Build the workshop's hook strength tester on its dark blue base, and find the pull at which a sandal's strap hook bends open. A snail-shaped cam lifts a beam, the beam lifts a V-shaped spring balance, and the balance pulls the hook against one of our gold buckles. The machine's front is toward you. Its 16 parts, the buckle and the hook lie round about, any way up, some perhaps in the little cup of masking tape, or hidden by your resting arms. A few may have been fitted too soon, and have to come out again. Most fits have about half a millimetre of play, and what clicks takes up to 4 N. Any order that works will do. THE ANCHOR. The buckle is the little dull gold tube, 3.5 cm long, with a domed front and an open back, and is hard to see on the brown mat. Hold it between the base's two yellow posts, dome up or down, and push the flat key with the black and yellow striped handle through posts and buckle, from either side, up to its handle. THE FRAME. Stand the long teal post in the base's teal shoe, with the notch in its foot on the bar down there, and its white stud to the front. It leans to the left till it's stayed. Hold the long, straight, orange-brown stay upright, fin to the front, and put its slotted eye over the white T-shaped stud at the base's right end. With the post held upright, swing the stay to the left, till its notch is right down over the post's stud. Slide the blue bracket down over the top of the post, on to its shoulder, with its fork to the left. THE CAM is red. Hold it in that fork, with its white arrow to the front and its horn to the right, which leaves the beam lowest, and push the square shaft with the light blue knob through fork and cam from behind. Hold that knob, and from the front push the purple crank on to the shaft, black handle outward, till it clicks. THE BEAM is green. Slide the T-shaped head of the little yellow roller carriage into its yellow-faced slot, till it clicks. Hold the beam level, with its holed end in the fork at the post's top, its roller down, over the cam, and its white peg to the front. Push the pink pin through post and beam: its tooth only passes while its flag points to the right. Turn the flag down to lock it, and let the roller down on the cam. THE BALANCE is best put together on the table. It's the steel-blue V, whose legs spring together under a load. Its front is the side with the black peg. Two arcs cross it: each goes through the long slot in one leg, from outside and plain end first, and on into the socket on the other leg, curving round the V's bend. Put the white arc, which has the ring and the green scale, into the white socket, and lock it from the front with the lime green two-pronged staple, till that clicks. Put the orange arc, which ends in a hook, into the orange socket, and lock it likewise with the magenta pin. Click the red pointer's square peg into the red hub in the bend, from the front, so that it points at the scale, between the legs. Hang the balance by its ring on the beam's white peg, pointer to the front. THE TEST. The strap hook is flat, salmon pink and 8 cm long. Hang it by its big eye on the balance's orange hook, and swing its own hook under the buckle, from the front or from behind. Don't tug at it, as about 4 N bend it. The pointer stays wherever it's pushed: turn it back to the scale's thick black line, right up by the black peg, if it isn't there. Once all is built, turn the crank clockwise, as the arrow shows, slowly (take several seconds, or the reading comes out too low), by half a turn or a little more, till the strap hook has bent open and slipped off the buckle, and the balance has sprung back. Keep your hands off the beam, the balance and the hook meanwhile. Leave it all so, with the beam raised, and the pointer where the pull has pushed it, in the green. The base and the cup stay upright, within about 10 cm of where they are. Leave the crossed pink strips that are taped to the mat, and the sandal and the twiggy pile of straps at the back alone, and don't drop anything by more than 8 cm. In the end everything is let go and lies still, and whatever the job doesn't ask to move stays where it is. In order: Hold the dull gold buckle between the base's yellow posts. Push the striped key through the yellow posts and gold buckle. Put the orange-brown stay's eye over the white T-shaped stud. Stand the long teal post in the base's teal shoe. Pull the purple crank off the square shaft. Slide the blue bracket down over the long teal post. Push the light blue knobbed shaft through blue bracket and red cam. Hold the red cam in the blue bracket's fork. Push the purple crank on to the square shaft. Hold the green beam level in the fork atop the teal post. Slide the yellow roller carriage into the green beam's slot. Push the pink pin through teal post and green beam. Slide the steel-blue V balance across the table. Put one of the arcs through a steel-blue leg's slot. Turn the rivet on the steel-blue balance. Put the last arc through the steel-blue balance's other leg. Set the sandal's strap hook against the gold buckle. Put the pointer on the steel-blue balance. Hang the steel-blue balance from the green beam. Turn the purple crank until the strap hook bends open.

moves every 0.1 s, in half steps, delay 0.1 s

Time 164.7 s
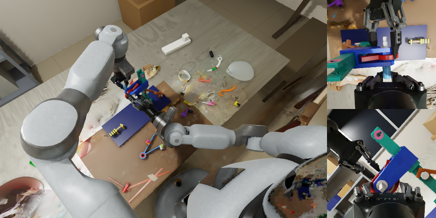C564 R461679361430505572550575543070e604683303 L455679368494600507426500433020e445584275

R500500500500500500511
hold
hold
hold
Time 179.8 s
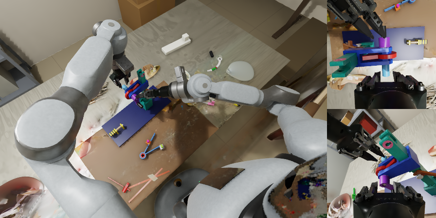C564 R473674353416552516552568552038e624655334 L455672366494600507426500433030e444580273

R550500496 L479494477
R548510503502498494500 L478510471504498498500e477484469
R558522502502496489500 L467526462507496497500e467488455
R570528509503498488500 L445532448506494499500
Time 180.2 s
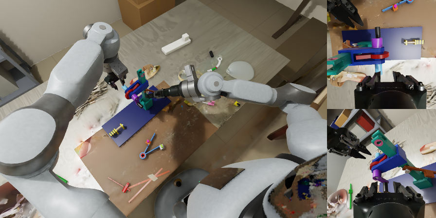C564 R484674353419556515554565554038e634649333 L450672361495599511427504431030e439577266

R568526508502498489500 L456532450504494498500
R569528507500496488500 L461530453507494497500
R569528507501496487500e552442493 L457532453507496497500
R544518505503498492500e534454498 L474522467
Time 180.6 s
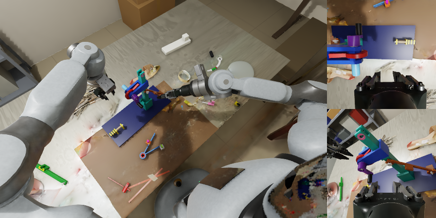C564 R498680356423562514558559556038e645641330 L439678352496599515431508428030e430578254

R544520505503498492500 L476522470504498498500
R556524505502496489500 L468526465507496497500
R570530509503496488500 L452534450506492499500
R544518505503498492500 L476524468
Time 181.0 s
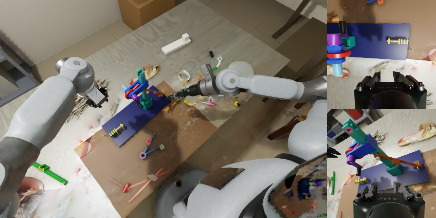C564 R508684357427567513561554558038e652632329 L431682345496598519433512427030e424580245

R546520503501498491500 L479522470504498498500
R556524502502496489500 L465526466507496497500
R570530509503498488500 L449534450505492496500
R544520505500498493500 L475524469
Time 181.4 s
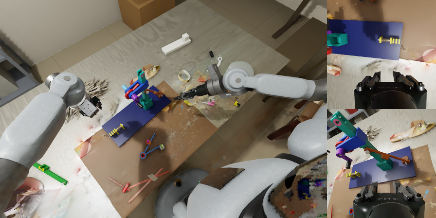C564 R519688359431571513563549560038e658625326 L424687338497597522436515425030e420583236

R546522503501498491500 L475522469504498498500
R558526506502498489500e521454490 L466526464507498497500
R573532509501498487500 L450536449507492497500
R547520509501498491500 L475524469
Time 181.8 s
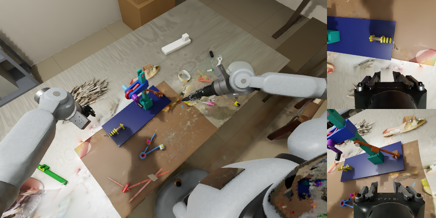C564 R529693360436575513565545562038e662617324 L416692331498597526438519424030e417586226

R547520509501498491505 L476522470504496498500
R558526506502496489505 L465524466507496497500
R572534511501498487500 L450534449505494496500
R546522506501500491500 L473524468
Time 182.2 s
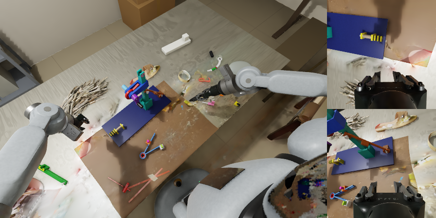C564 R539697362440579513566539564042e665610321 L409697323498596530441523423030e416589217

R546522506501498491500 L471522472503496499500
R558526506502496489500 L461524465507496500500
R574532510501498487500 L450534449507492497500
R547522504500500493500 L473524468502496497500
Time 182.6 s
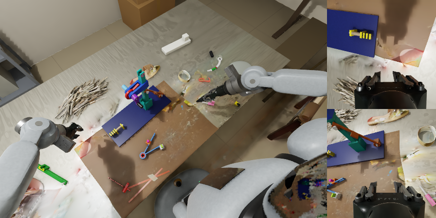C564 R550701363445583513567534566042e667604319 L401701316498594533443526422030e415592210

R546522506501500491500 L469520471504496498500
R558526506502498489500 L458524466508496498500
R572530511501496487500 L445536448506492499500e502508463
R548522507501498491500 L467524467501494498500e501500484
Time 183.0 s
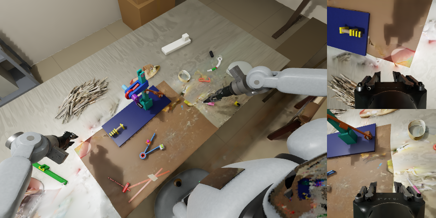C564 R560706365451586513568529568042e668599317 L394707309499593537446530422030e415595203

R548522507501500491500 L466518471503494499500
R559526505501498491500 L457520467508494498500
R573530509501498487500 L444534450507492497500
R548520507501498491500 L462524463
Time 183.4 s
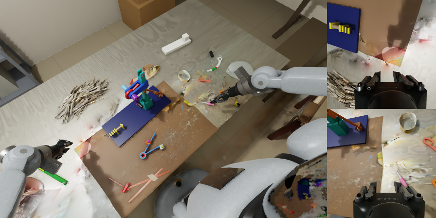C564 R571710367456589514568523569042e669595315 L387711303499592540449534421030e416596198

R546520506500498493500 L463520469503496499500
R559526507502498489500 L458524466506496499500
R574532510503498488500 L444534447506492499500
R546520503500498493500e495478504 L463524462504494498500
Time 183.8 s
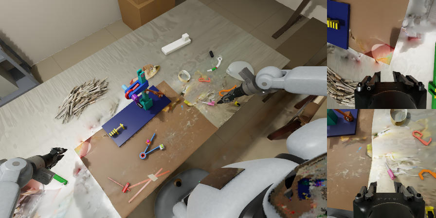C564 R581715368462591514568518571042e669592315 L379716296499590543452537421030e416598195

R549520505501500491500e493478507 L463522465504494498500e500496500
R557524508502498489500 L457524463506494499500e500496504
R571532508501496487500 L441532448504492500500
R546520506500498493500 L460520467
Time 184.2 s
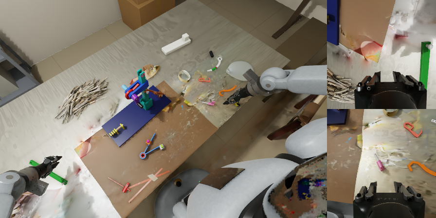C564 R592719370468593515568512572042e668589315 L372721288499589546455541421030e416598194

R546520506500500493500 L459522464503496499500
R558524509502498489500 L456524465508496498500
R568528508503498488500 L445532448504492500500
R547518504501498491500e493486507 L459522460502494501500e496498521
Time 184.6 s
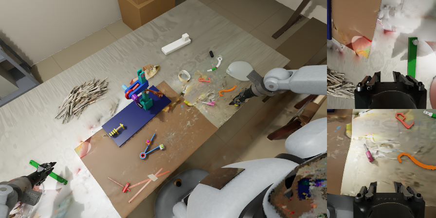C564 R602723372473595515567507574042e668588315 L365726282499587550458545421030e416600194

R539516502500498493500e492488509 L467514474503496499500e496494528
R536514504502498494500 L468512479
R536516504 L467514474502496501500
R529512502500500496500 L476514475
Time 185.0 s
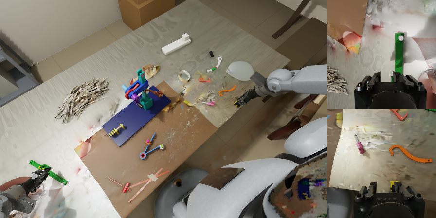C564 R610726373477596516567503574042e667586316 L359729276498586552460547421030e415601198

R525510502 L480510483e498500522
R519508500500498496500 L483508489502498501500e496496528
R516508501 L485504490
R513506499 L488504490
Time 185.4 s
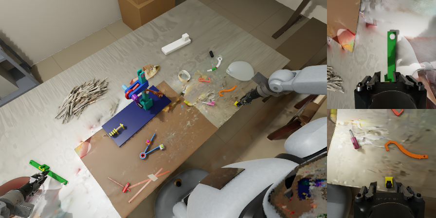C564 R614728374480597516566501575042e667586317 L356731273497585553462548421030e415602201

R512506500 L488504492503500499500
R513506499499500497500 L490506493
R512506500 L487504491e498498522
R508506498 L489500498e498492525
